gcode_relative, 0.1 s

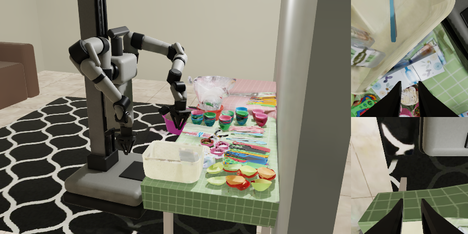R 168 -282 79, 0 -1 -100, 1 100 -1, 21. L 382 -153 188, -5 -8 -100, -78 62 -1, 20. Camera 910 -1657 821, -32 88 -34, 94 34 0

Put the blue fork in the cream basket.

T2 G91 G1 X0.5 Y-0.3 Z-0.5 A0.0 B0.0 C0.0 S19.6
